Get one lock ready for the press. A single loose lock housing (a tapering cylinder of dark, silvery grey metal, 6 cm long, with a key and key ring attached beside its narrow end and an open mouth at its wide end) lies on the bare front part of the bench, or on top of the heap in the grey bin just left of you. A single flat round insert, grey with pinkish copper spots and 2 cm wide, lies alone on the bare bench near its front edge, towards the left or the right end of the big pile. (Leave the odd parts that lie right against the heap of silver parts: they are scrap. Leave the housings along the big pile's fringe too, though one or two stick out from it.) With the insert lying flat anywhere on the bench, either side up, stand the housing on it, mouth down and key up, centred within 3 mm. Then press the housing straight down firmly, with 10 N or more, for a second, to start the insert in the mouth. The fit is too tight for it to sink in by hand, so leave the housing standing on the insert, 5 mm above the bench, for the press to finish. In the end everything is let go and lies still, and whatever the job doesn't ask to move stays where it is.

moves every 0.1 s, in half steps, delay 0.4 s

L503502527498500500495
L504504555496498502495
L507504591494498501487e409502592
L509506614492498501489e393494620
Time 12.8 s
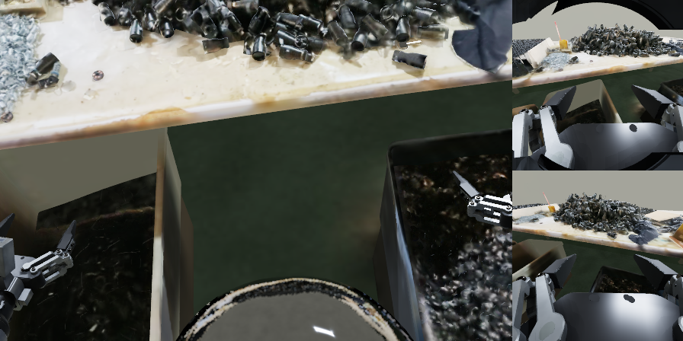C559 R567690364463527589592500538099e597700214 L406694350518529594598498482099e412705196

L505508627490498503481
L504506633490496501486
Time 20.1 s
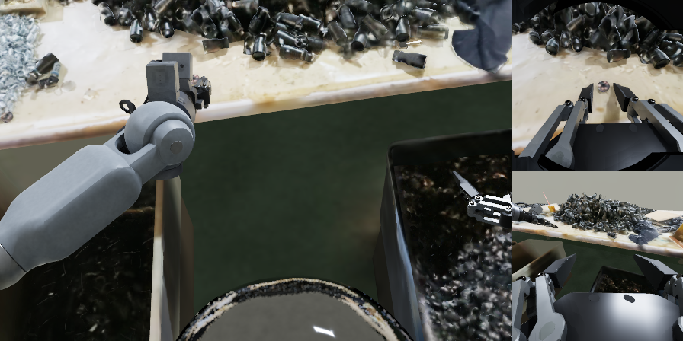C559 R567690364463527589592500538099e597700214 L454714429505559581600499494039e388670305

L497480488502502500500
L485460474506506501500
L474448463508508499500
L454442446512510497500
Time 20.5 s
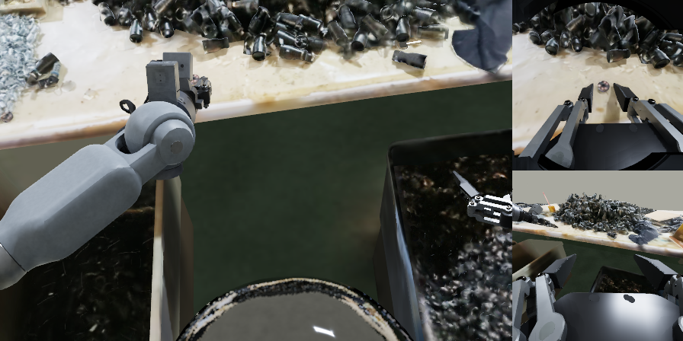C559 R567690364463527589592500538099e597700214 L454714429505559581600499495040e388670305

L445446435514512498500
L428458425512512497500
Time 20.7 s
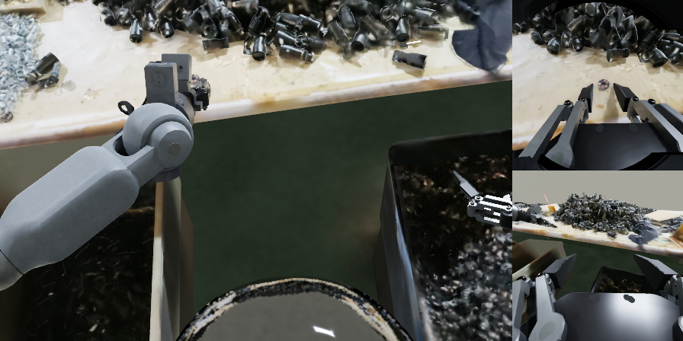C559 R567690364463527589592500538099e597700214 L453714427505559581600499494040e387669304

L429464421512514497500
L419468422514512498500
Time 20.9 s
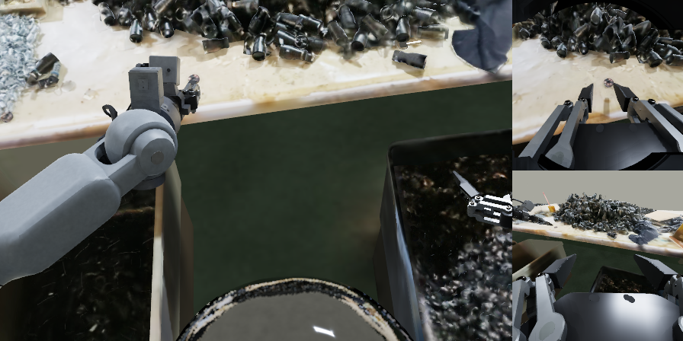C559 R567690364463527589592500538099e597700214 L449708422508556582600499491040e380667298

L419474422514512498500
L426484431512510499500
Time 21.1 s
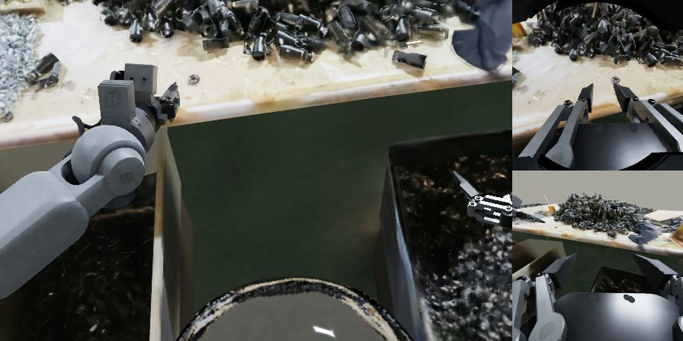C559 R567690364463527589592500538099e597700214 L441703416512552585599499487040e372664287

L434488442510510499500
L457494459506508499500
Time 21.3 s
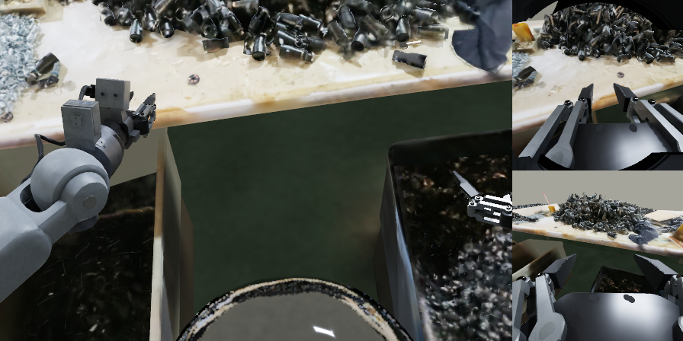C559 R567690364463527589592500538099e597700214 L433700408516548586598499482040e365660274

L465498472
L488498486
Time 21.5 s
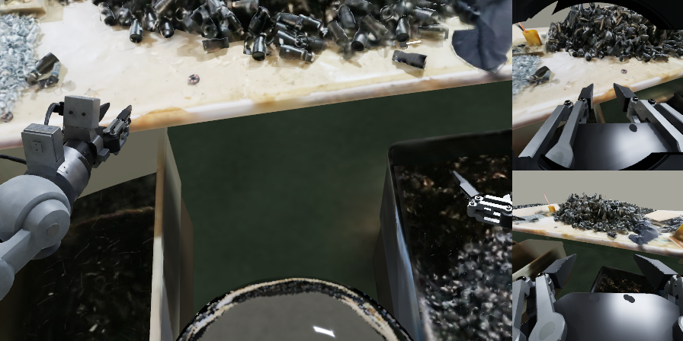C559 R567690364463527589592500538099e597700214 L424697401520543588598499478040e361655261

L497500494
hold
